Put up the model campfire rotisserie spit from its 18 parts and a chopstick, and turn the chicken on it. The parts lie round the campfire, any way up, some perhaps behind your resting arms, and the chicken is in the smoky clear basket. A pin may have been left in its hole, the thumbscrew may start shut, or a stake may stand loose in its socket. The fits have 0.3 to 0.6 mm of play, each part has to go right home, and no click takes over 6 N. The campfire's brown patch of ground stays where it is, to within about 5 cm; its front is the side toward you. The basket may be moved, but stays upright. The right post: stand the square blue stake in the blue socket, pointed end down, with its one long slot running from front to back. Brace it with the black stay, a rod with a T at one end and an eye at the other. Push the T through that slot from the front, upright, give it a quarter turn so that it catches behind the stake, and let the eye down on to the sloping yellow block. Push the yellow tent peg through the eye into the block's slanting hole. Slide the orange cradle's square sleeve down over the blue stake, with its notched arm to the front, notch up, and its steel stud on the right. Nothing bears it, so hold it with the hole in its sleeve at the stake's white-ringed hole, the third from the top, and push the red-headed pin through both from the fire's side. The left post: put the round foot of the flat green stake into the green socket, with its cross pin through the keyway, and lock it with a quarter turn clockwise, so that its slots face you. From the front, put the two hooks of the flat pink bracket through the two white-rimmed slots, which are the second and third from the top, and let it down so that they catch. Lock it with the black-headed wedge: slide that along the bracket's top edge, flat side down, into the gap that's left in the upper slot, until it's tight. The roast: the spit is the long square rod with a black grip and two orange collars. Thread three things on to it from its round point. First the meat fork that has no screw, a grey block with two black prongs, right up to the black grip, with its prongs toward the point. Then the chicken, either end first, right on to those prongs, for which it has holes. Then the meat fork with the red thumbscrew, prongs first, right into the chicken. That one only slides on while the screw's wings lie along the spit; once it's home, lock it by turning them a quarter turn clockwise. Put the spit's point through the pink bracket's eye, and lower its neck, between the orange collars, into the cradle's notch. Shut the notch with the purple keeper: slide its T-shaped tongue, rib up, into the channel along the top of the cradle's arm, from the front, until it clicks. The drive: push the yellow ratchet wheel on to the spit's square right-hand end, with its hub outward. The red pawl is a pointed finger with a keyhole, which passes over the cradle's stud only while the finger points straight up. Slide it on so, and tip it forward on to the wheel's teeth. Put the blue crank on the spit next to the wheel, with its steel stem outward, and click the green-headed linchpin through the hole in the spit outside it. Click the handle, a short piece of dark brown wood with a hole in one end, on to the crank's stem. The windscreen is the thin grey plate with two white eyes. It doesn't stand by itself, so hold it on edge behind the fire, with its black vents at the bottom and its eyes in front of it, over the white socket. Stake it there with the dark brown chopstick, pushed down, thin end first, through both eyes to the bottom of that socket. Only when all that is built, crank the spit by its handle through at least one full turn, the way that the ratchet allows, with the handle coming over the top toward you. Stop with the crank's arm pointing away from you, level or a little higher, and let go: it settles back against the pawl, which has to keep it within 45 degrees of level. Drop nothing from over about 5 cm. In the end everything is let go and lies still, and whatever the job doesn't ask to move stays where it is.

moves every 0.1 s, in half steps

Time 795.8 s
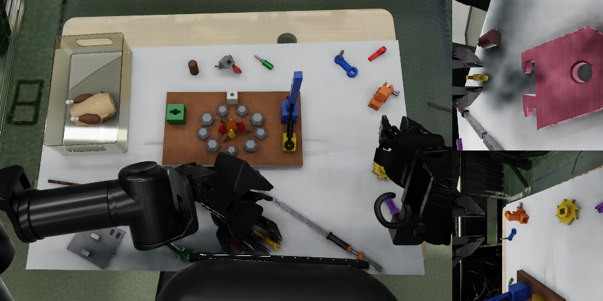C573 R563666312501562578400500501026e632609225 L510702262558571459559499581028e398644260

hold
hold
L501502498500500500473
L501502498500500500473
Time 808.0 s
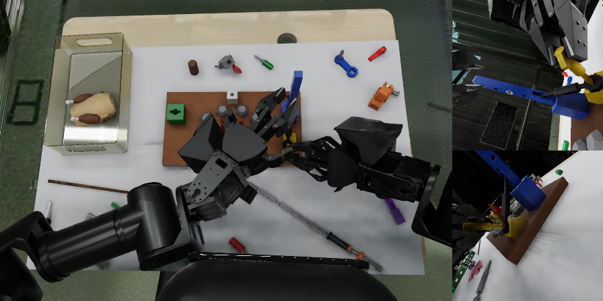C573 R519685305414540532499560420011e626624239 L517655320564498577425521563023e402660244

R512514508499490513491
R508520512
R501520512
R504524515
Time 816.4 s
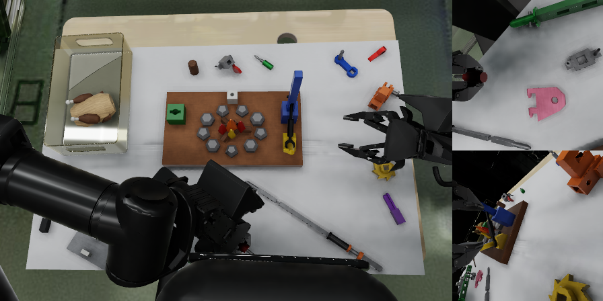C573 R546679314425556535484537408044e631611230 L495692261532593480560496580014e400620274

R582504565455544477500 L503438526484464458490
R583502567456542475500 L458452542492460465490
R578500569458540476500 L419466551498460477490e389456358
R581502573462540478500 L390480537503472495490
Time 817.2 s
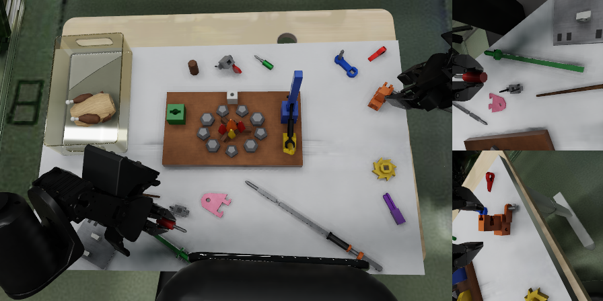C573 R573685336459587526447501415044e624612250 L459681269539592491542491590014e370608227

R501528512 L427486457505544533490
R499518502 L461488460502542525490
R501512498 L481492469501536518490
R503506499 L496496480498522508490
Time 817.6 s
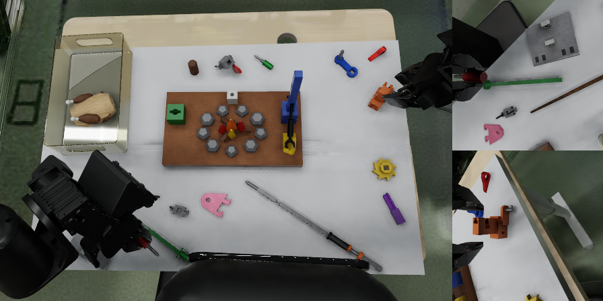C573 R573688337460588526446500416044e623613251 L450679262520597484565499576014e369607224

R501504498 L501498494499506502490
R501504498
R501504498
R501504498
R502504496
R502504496
R501504498
R501504498
R502504496
R502504496
R501504498
R501504498
R496516500
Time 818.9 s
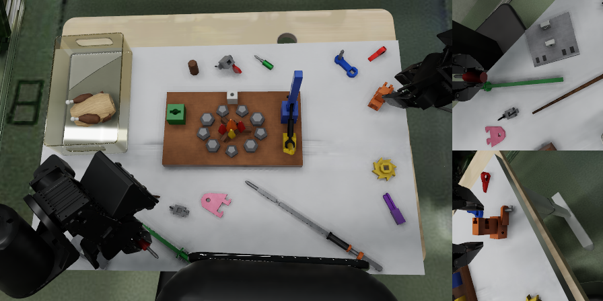C573 R573688338460588526446501416044e623613252 L451679262520597483566499575014e369607225

R491530505502500501500
R486536507
R489538506
R489530504
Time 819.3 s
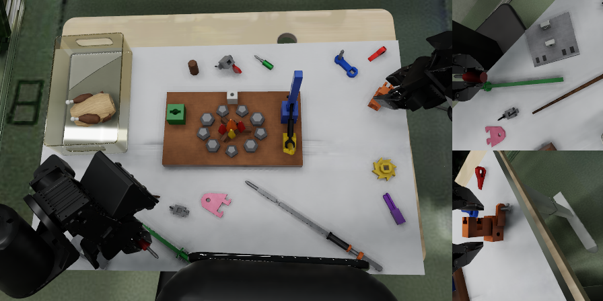C573 R570694339459587527446501416044e621616254 L451679262520597483566499575014e369607225

R493524501
R497514501
R500506500
hold
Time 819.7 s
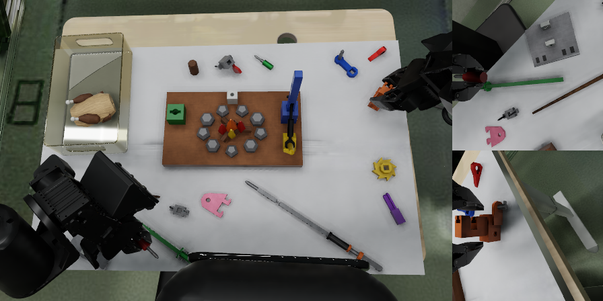C573 R569696340459587527446501416044e620617255 L451679262520597483566499575014e369607225

hold
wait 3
R501502498500500500460
R501502498500500500460
R500502500500500500468
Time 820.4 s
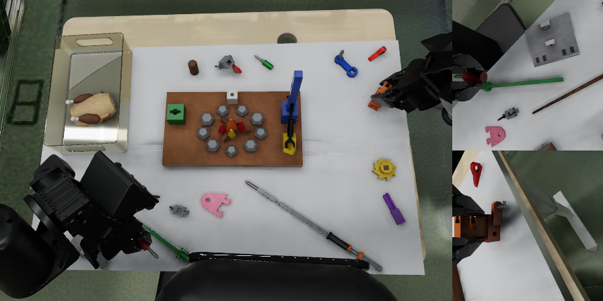C573 R569696340459587527446501416028e620617254 L451679262520597483566499575014e369607226

R500502500500500500473
R501502498500500500473
R501502498500500500473
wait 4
R501480498 L525480512
R503460499501502498490 L550458525499502497490
R506426501504504491490 L576436542502506490490
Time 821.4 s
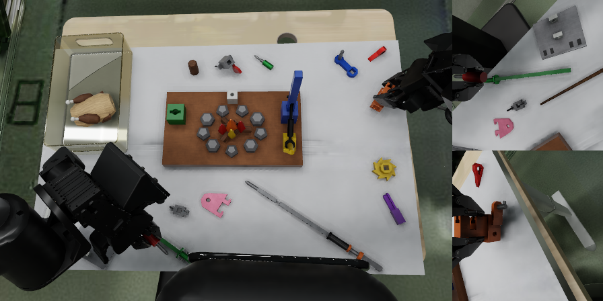C573 R570692338461588526445501416028e621615254 L458674264521596481567500574014e371609235

R510404502509504486490 L585426550504504486490
R503378497516504474490 L593418556503508475490
R502366490519504463490 L597414558503512466490
R477358483530496459490 L596416560501514454490
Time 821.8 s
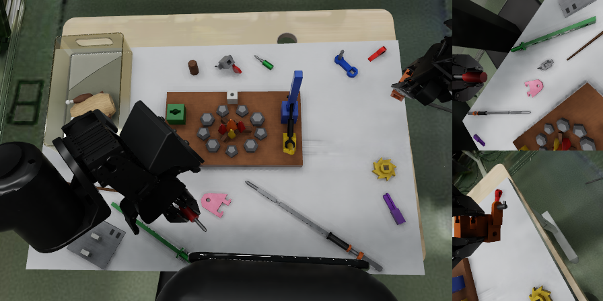C573 R573671335483592536444521420028e622608254 L477657273539590479572485568014e377609251

R462358482539490459490 L595416557499518445490
R438372478547478465490 L588422554496520437490
R427382482556472469490 L587424551495522434490
R416410477559466477490e494464508 L581430549494522436490
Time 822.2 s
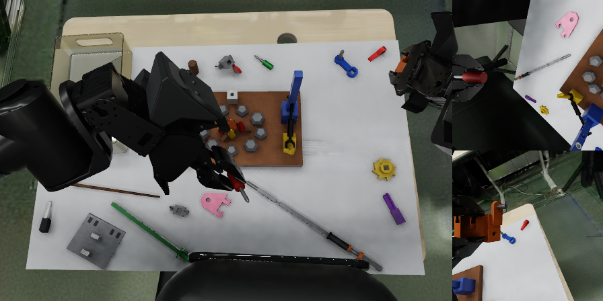C573 R562648331498576565464560429028e620603258 L497641282570564467569454556014e383614259

R413424478561464478490 L578432550495520438490
R409446473560462484490 L564446543496516452490
R404462475558458489490e499502502 L553456538495512463490e555548543
R401480472557458491490e499502502 L528476524498504481490e532530521
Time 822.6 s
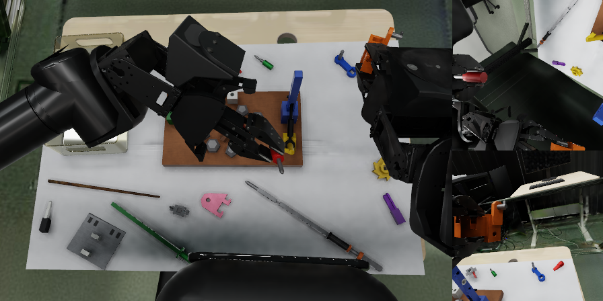C573 R544636328483540590488590458028e619602260 L509630289582538457557435550014e393623268

R405488472557460491490 L506494511
R401506472553460491490 L498498504
R401520472546460491490
R426540479530470492490e459494545
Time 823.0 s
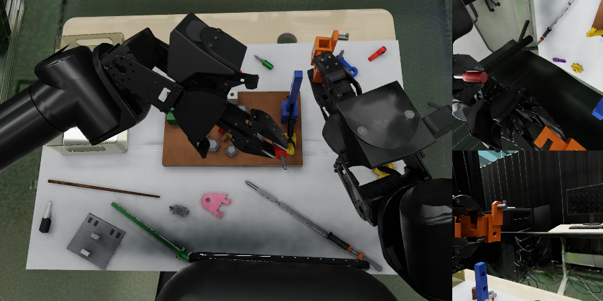C573 R524635324460505591498600494028e615604265 L510629289582537457556435551014e394624269

R454548490519482493490
R478540499511492496490
R489534499
R496520500
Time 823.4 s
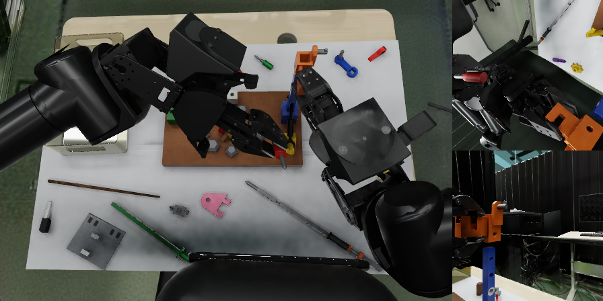C573 R520642323455500589500600501028e610605269 L510629290582537457556435551014e394624269

R496506500e491494509
R497498501e492490507
R497494503
R498494504
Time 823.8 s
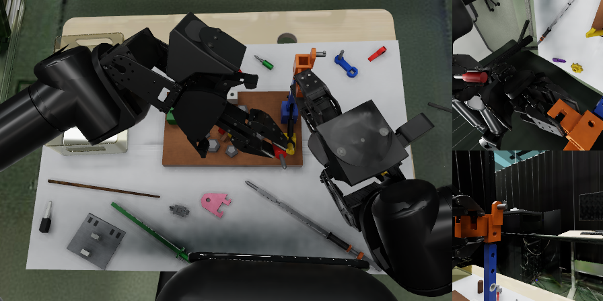C573 R520643323454500589500600500028e609605270 L510629290582537457556435551014e394624269

R498494504
R498494504
R499494502
R499496502
R499496502
R497496501
R497494503
R498494504
R499496502
R499496502
R499494502
R499494502
R498498504
R497500505501498498490
R497502505
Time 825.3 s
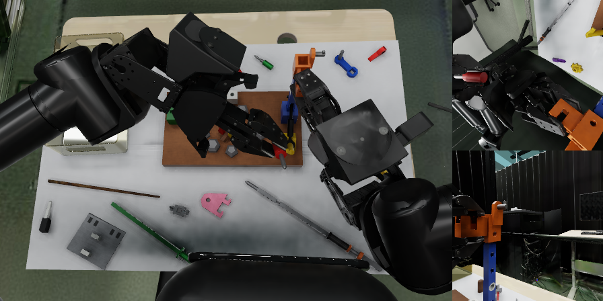C573 R520644323454500589501600500028e609604270 L510629290582537457556435551014e394624269

R498504504
R497506501
R497508501
R497508501e492492507
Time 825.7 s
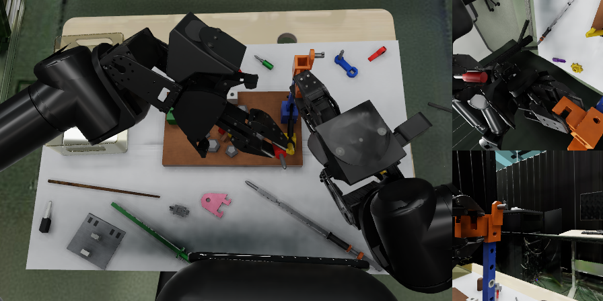C573 R520645323454500589501600500028e609604271 L510629290582537457556435551014e394624269

R497508501e491490509
R498506504
R498506504
R497506501
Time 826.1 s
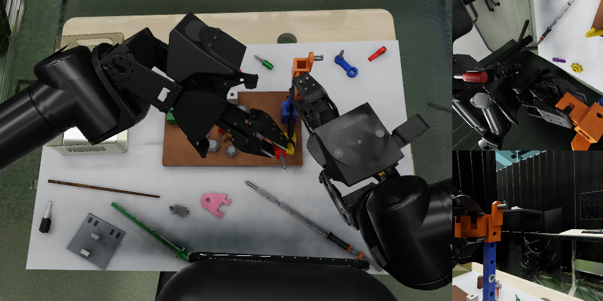C573 R520647323454500589501600500028e608604272 L510629290582537457556435551014e394624269

R497508501
R499512502
R499516502
R497516501
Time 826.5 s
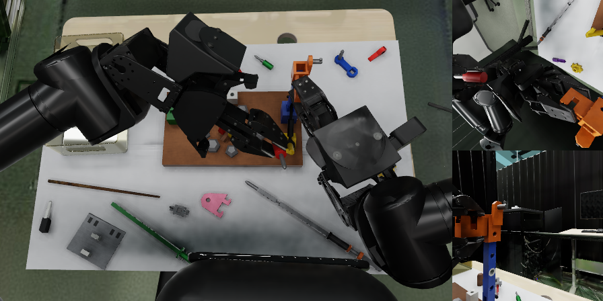C573 R520650323454500589501600500028e607606272 L510629290582537457556435551014e394624269

R497514501
R499508502e493494506
Re496490505
R498496504
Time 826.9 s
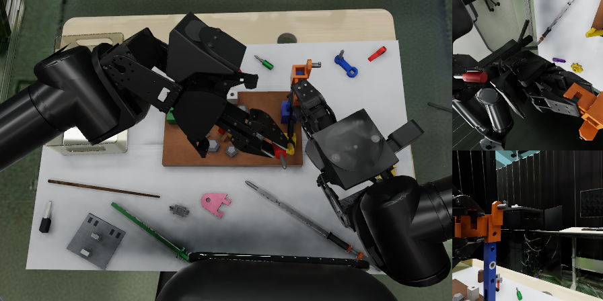C573 R520652323454501589501600500028e606606273 L510629290582537457556435551014e394624269

R498494504
R498494504
R498494504
R498494504
R499496502
hold
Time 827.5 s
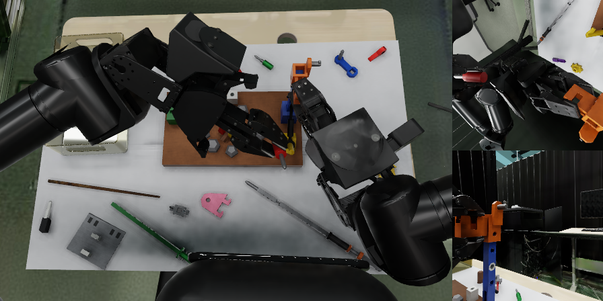C573 R520652324454500589501600500028e606605273 L510629290582537457556435551014e394624269

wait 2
R497498501500498500514
R498500499500498500505
R500500500
hold
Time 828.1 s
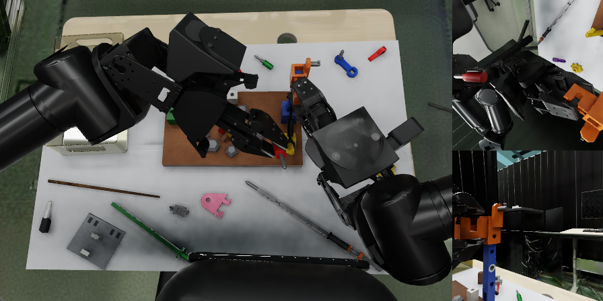C573 R519651324453500588501600500033e606605273 L510629290582537457556435551014e394624269

hold
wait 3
R502514501
R501526503
R500536500
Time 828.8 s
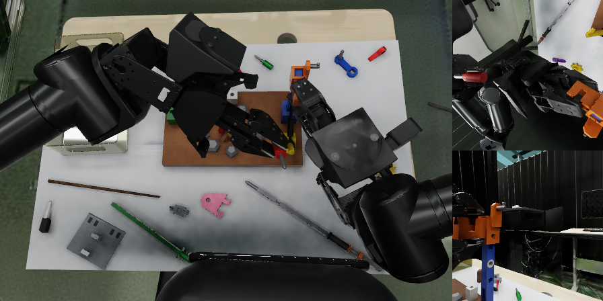C573 R520653324453500588501600501033e606606273 L510629290582537457556435551014e394624269

R499538497
R499536497
R499534497
R499530497
